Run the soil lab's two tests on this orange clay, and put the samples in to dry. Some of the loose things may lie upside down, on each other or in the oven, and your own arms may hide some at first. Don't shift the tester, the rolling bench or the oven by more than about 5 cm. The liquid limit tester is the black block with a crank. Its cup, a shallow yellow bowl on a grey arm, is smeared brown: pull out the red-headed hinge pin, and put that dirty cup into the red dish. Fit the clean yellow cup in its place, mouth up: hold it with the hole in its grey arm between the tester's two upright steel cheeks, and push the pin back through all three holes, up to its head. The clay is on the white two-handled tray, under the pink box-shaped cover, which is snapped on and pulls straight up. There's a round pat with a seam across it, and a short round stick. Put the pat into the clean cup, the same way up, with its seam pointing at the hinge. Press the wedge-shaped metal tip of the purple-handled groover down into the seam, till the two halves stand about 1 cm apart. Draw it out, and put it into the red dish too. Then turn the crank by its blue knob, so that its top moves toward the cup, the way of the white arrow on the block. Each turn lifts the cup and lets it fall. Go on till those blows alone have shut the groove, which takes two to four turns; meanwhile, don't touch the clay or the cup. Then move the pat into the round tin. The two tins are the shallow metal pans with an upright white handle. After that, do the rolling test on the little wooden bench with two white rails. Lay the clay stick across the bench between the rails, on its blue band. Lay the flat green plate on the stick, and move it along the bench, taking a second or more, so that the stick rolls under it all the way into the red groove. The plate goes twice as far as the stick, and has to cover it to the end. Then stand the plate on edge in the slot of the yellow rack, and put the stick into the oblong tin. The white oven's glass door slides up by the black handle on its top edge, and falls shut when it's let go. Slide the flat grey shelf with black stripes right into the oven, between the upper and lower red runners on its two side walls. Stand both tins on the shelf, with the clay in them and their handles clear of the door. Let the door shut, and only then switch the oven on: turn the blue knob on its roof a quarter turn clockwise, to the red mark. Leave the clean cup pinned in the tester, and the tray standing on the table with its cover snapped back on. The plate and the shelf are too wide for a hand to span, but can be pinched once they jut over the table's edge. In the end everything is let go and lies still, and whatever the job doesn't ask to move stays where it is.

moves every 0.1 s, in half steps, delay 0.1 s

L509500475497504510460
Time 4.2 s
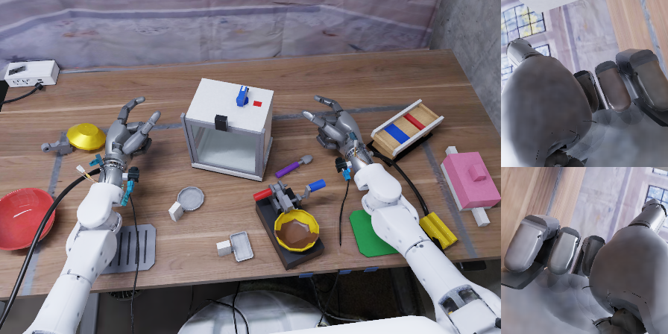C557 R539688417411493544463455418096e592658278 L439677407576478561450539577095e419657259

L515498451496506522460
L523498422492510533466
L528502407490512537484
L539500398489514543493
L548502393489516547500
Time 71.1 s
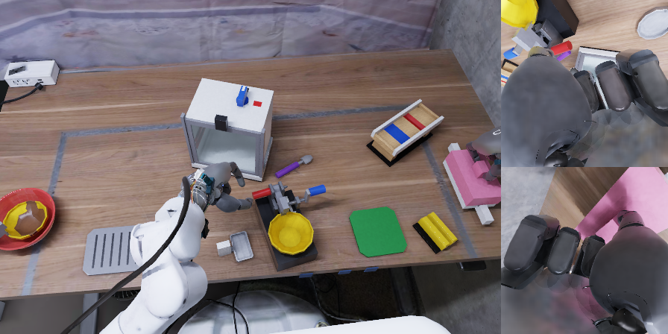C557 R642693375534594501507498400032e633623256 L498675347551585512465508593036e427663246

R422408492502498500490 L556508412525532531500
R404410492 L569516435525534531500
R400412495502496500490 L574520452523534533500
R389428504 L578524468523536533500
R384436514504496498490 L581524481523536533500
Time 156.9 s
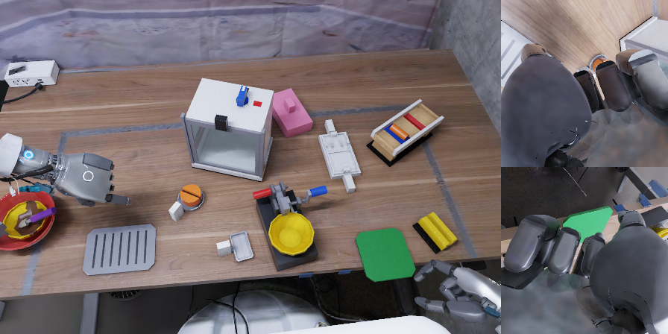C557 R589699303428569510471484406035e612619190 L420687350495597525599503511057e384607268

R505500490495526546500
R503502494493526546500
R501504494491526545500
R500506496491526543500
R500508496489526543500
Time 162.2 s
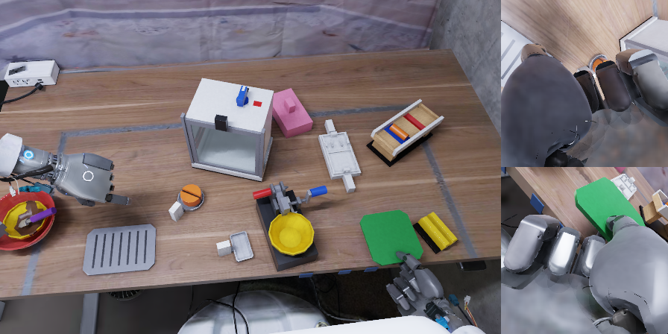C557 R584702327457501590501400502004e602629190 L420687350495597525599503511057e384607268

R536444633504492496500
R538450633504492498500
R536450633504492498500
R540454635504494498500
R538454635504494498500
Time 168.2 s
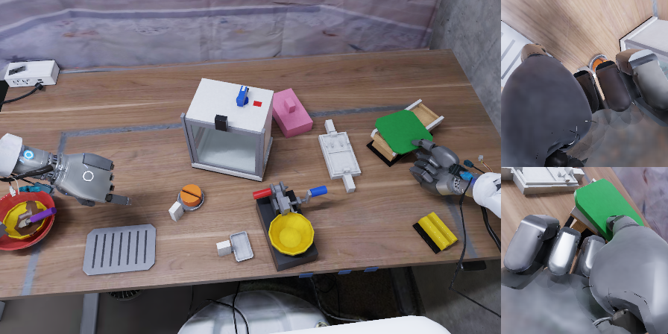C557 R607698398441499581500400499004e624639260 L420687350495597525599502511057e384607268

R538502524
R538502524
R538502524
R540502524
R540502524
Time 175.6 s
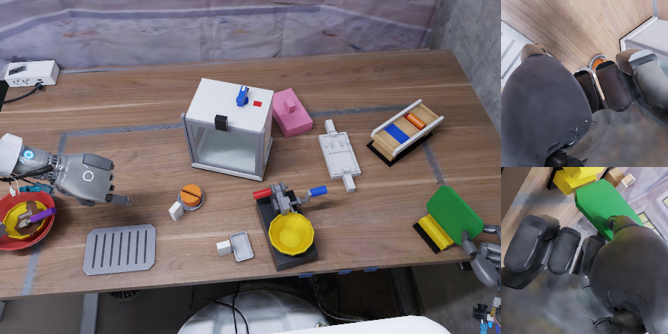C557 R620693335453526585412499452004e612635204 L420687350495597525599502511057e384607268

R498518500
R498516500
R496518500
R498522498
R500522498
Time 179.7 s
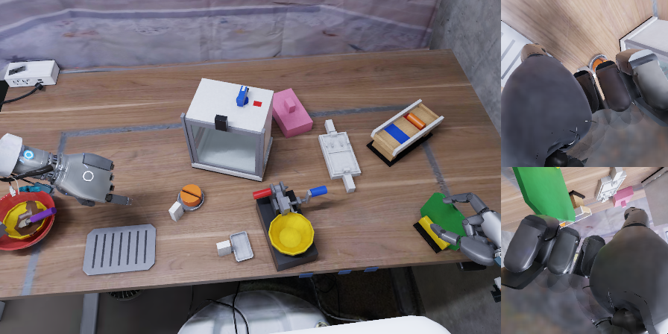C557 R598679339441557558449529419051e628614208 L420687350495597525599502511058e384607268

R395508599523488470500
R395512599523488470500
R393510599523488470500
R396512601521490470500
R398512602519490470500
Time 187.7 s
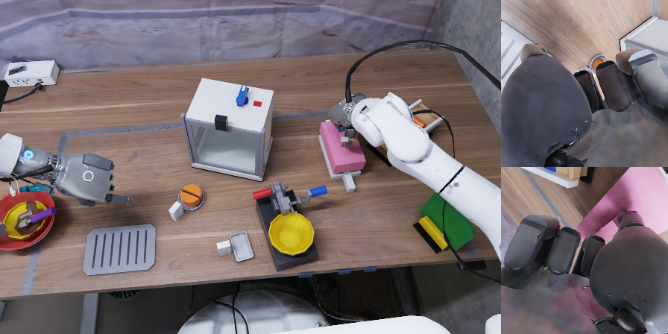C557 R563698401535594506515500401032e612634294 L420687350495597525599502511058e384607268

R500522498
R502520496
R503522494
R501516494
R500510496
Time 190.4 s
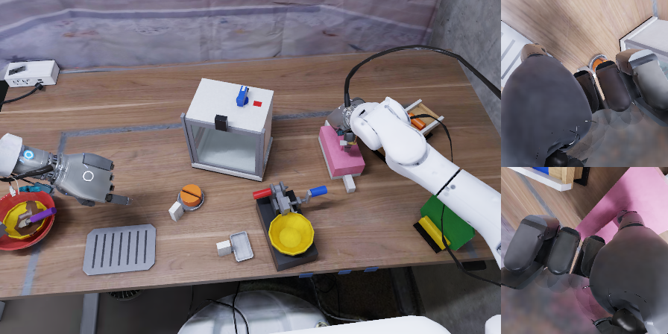C557 R563701400535594504515499401032e611634294 L420687350495597525599502511058e384607268

R499484510
R499488508
R501488508
R501488506
R501490506
R499490506
R499490506
R499490506
R499490506
R499490506
R501492506
R502494504
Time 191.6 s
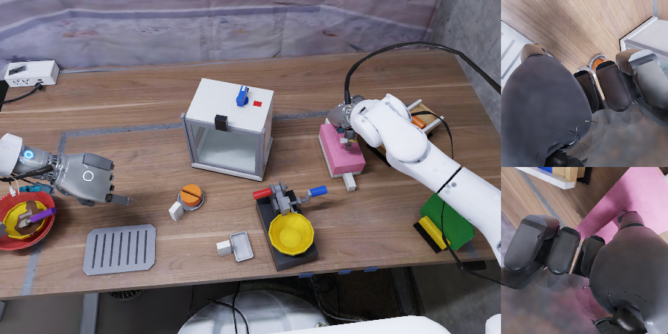C557 R563699401535594505515499401032e612634295 L420687350495597525599502511058e384607268

R500496502
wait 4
R504474502
R506452503
R518422500502498500490
R533410494504496500490
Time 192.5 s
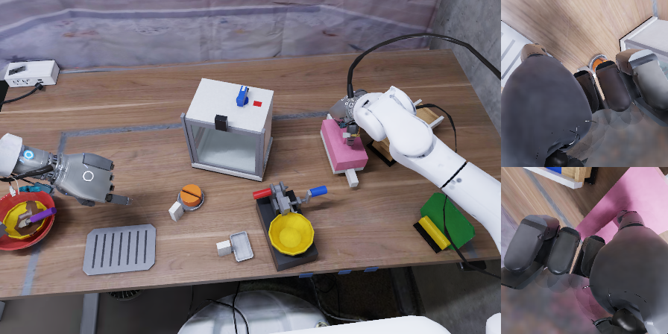C557 R564693401535594504515499401032e614631294 L420687350495597525599502511058e384607268

R558400486506498499490
R574396482508498499490
R599420479506502499490
R619442481504508496490
R633476476500512496490
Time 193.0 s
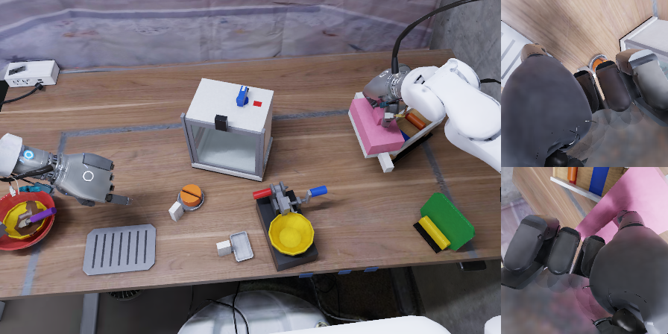C557 R582670397535593509516504401032e626617286 L420687350495597525599502511058e384607268

R633492476500512498490
R636510467498508500490e534420431
R639516461496504500490e522466428
R636528452494502501490
R641536445493500505490
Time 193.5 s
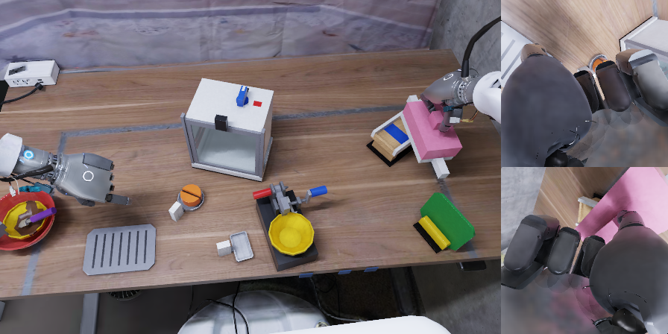C557 R611669391536593507511503401032e635603271 L420687350495597525599502511058e384607268

R643560441494502503490e501580436
R633578446496506504490e495578451
R585590461498504504490
R570594469498506500490
R543594475
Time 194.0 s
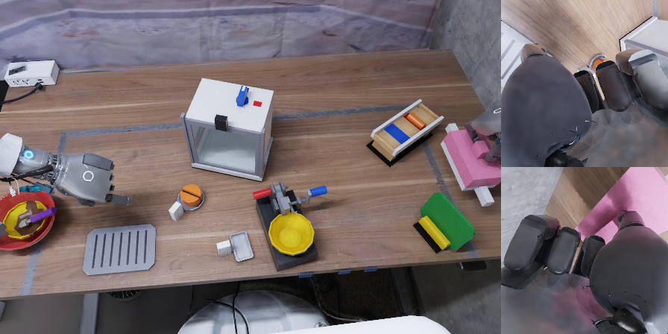C557 R640684380535594505510501401032e635616259 L420687350495597525599502511058e384607268

R527590477496504500490e489538493
R509568487e488536497
R500548496
R498522502
R502510500
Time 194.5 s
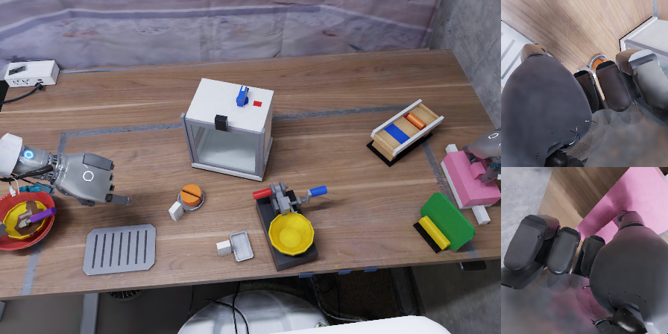C557 R644700377535593502508499400032e633623258 L420687350495597525599502511058e384607268

R500502500500500500527
R500502500500500500527
R500502498500500500520
hold
R500504498
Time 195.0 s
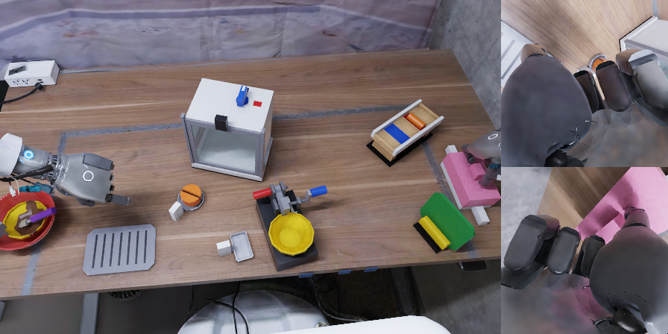C557 R644701377535593503508500400051e633623258 L420687350495597525599502511058e384607268

R500506498
R500506496
R500504496
R500504496
R500506496
R500506496
R500506496
R500506496
R500506496
R500506496
R500504498
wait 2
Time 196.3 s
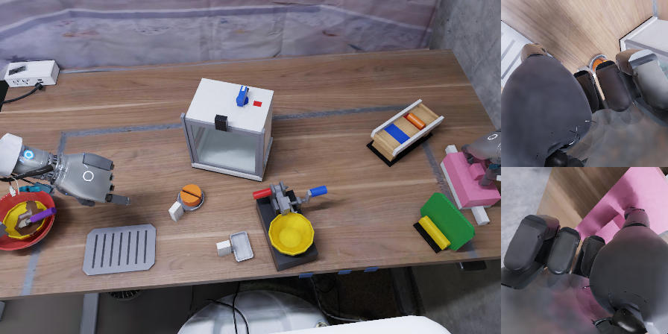C557 R644701377535593503508500400051e633623258 L420687350495597525599502511058e384607268

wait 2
R492474499
R482450498
R470430513502506502478
R465428524502514504478
R458444550503526510493
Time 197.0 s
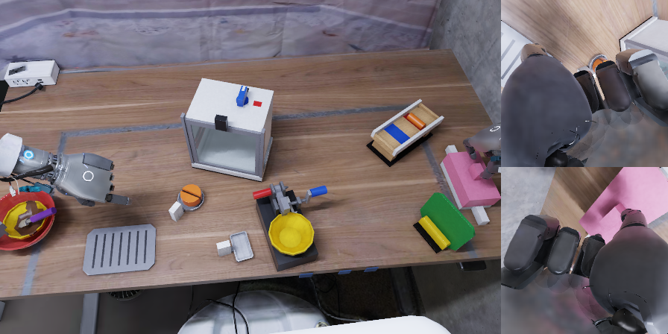C557 R641692377534594500504499400036e633622259 L420687350495597525599502511058e384607268

R454460569504536515500
R452476575502540516500
R447478579502542518500
R447478583502542518500
R451480583502540518500
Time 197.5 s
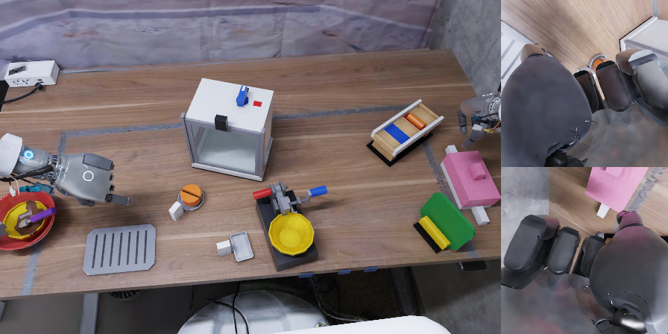C557 R632685393521597492469498405031e627626274 L420687350495597525599502511058e384607268

R451480583504540519500
R453480581504542519500
R453482581502542518500
R455482580502542518500
R458482574502540516500
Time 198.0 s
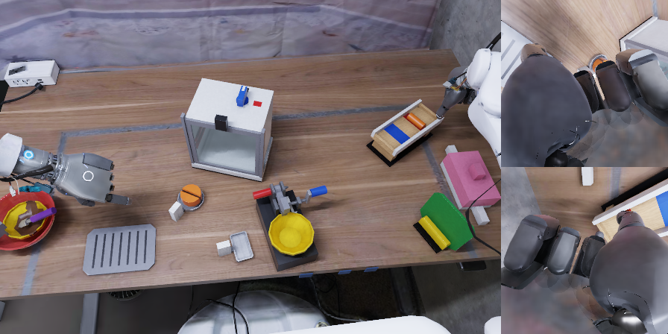C557 R622682412501599489436492423031e612631297 L420687350495597525599502511058e384607268

R460486568500536514500e430460585
R468500551501526510500e447462563
R478510536501518506500
R488512517500510504500
R491504505
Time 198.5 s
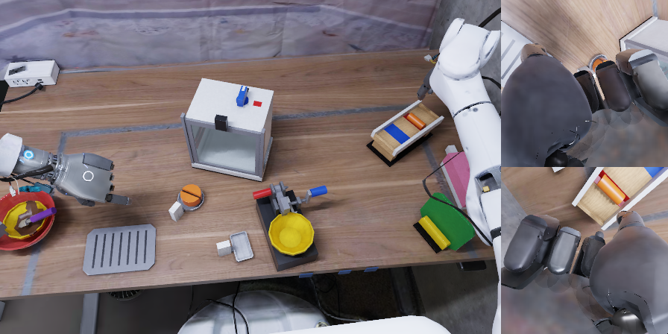C557 R615682424489599491421486441031e598625313 L420687350495597525599502511058e384607268

hold
hold
hold
R496516498
R496534496
R493556489
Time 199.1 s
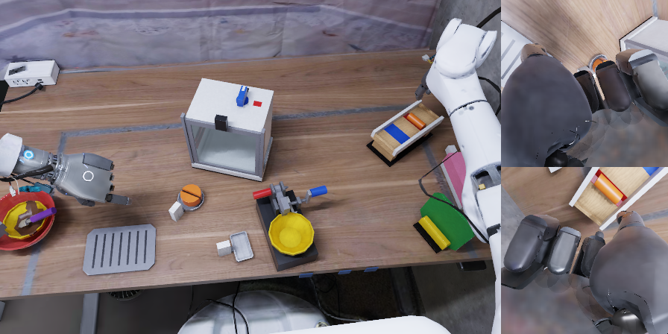C557 R614683425489599492420486442031e596625313 L420687350495597525599502511058e384607268

R493566487
R494564485
R496560485
R495548489
R497540490
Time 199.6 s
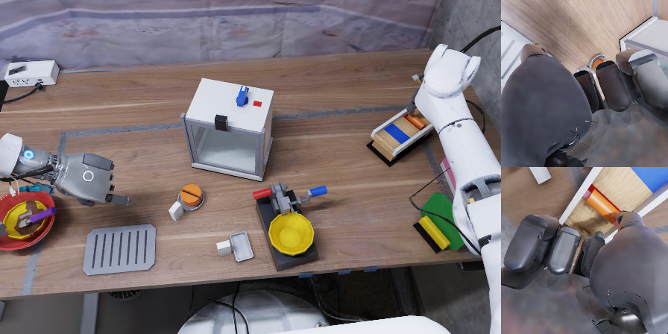C557 R613696423489599492420486442031e595630311 L420687350495597525599502511058e384607268

R497524494500498502469
R498514496500498502469
R500508498500500500489
R500508498500500500489
R500508498498500500489
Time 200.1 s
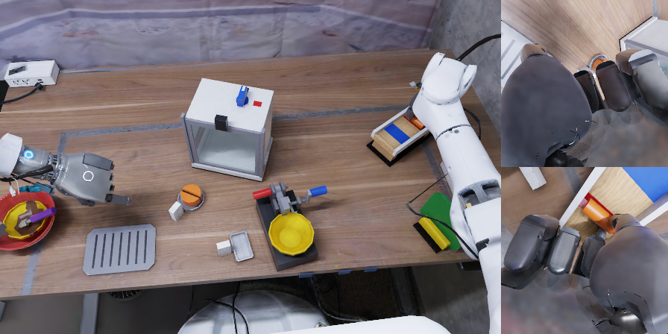C557 R613700422488599492420486441014e594632310 L420687350495597525599502511058e384607268

R500508498
R500508498
R500508496
R500508496
R500508496
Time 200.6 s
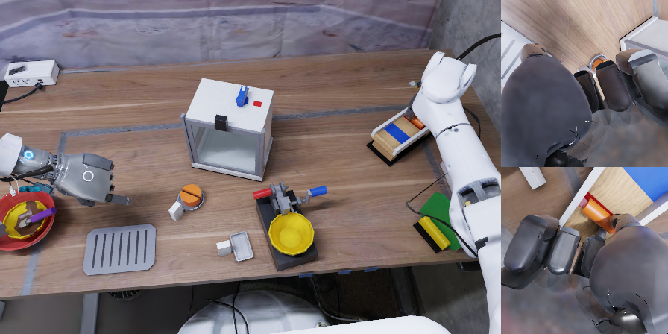C557 R613700422488599491420485441014e594631310 L420687350495597525599502511058e384607268

R500508496
R500508496
R500508496
R500508496
R500484496
R500460496
R483440488503490490490
R464432480508482483490
R434460461509472475490
R417484447507466469490
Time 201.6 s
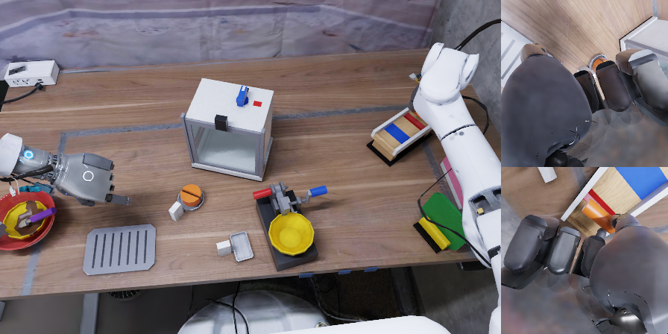C557 R607687418500600494425496434014e600633305 L420687350495597525599502511058e384607268

R406498439506460466490
R404500437508460467490e539512452
R406496435510460467490e541502456
R405494433509456469490
R401488433509454473490
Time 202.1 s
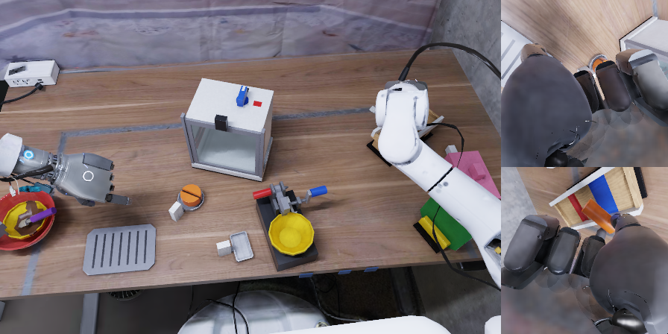C557 R588684406527596506450519415014e609637294 L420687350495597525599502511058e384607268

R403482433509454475490
R403476433509454477490
R405474433509454477490
R405470433510452479490
R405468433510452481490
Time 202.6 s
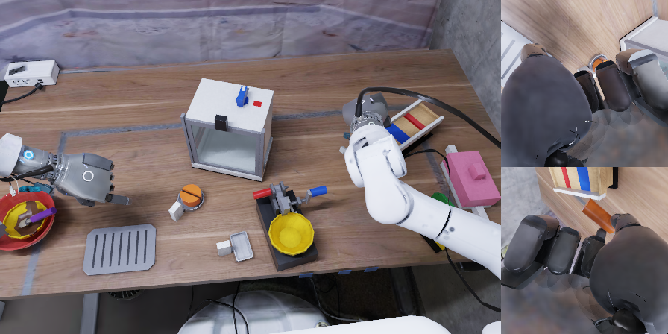C557 R564677391540587529493534406014e616636286 L420687350495597525599502511058e384607268

R405466433508452481490
R407466434508452481490
R409468434506450483490
R411472434504450484490
R416478437500450484490
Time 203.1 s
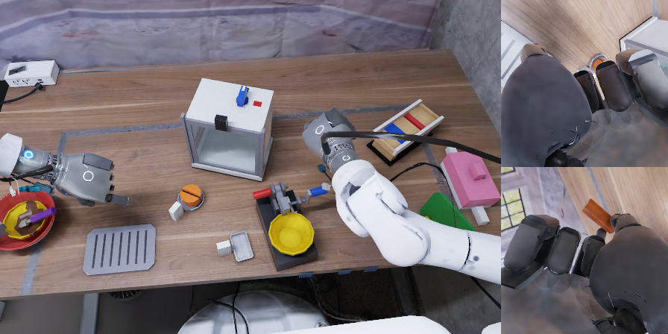C557 R541668375536578551537538416014e623629282 L420687350495597525599502511058e384607268

R418480439498450484490
R428490444494452485490
R431496446489452487490
R441506449485454486490
R445508454485454488490e500482518
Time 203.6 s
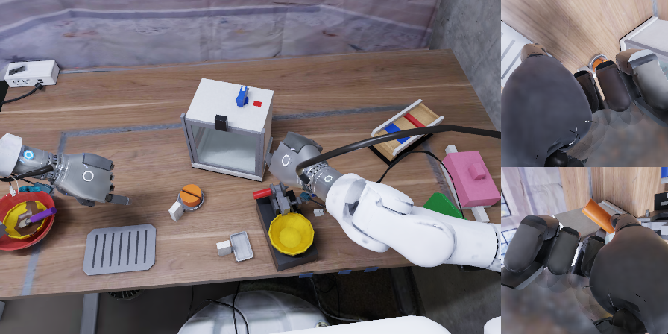C557 R522668359522578558574525438014e627620284 L420687350495597525599502511058e384607268

R450516458481456488490e491494523
R456522463479460488490
R460528465475460487490
R463536466473460489490
R467542470471464489490
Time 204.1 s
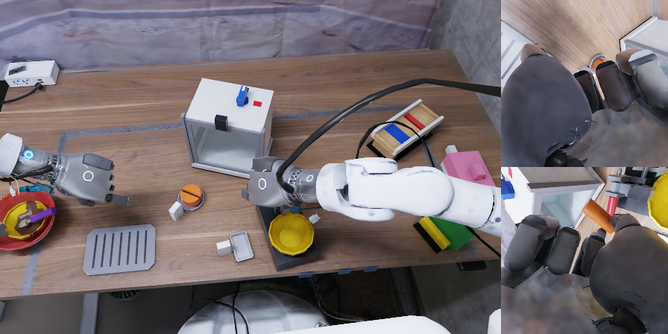C557 R509676345509589545596505472014e621619294 L420687350495597525599502511058e384607268

R471548471469464487490
R471552469467464486490
R471554469467464486490
R471556469467464486490
R471558469467466486490
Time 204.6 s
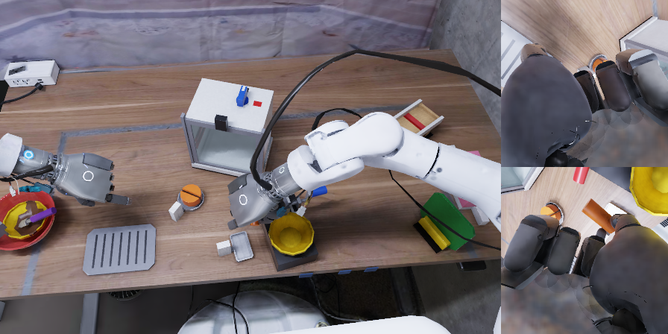C557 R502688336508597523600491502014e607622307 L420687350495597525599502511058e384607268

R475558471471470487490
R479556474475472487490
R488556485483482492490
R493558493490492495490
R500538498
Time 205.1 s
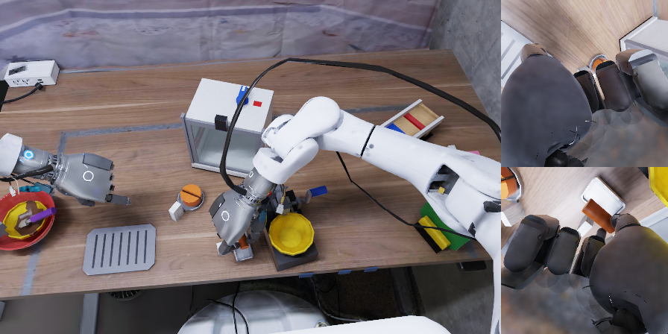C557 R497702330514599506595485527014e587624318 L420687350495597525599502511058e384607268

R499514492
hold
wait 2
R498512498500500502490
R498526498
R500532496
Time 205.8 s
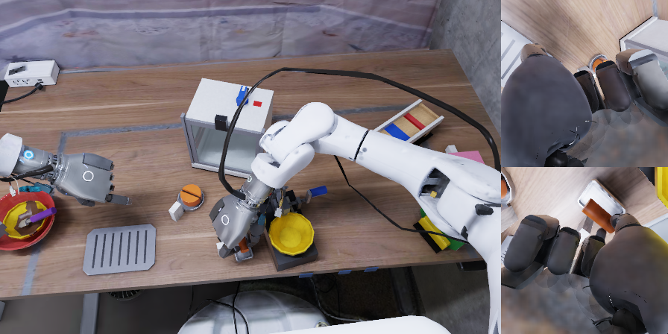C557 R497706329514599505595485527014e584626318 L420687350495597525599502511058e384607268

R498530496498500502490
R498522498e502494504
R500518500e503488506
R506510505502500498519
R504504502502500500519
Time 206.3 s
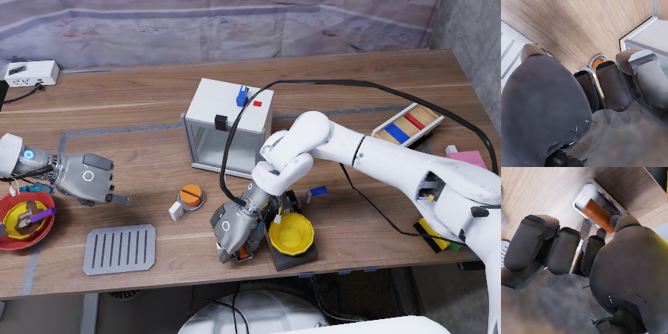C557 R496712329513599504595486528014e583627317 L420687350495597525599502511058e384607268

R502500502500500500513
hold
hold
hold
hold
